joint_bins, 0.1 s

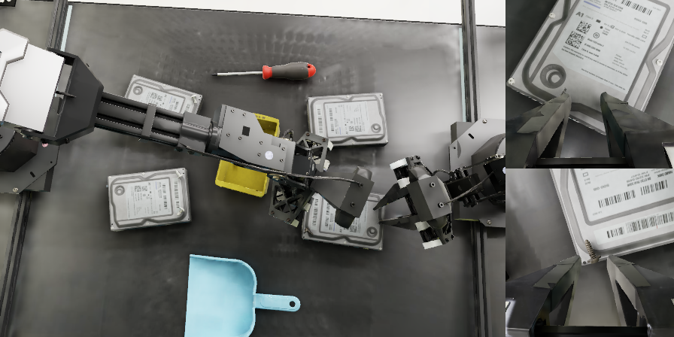R joints -6 39 -17 0 48 16, 57 108 47, 4 32 -95, 93 -36 -8, 18. L joints 23 -12 81 -1 -24 1, 94 240 44, 27 -65 -71, -92 -38 0, 20. Camera 175 22 774, -20 -3 -98, -7 100 -1

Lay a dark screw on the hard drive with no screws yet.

128 126 127 128 131 128 73 128 128 128 128 128 128 75
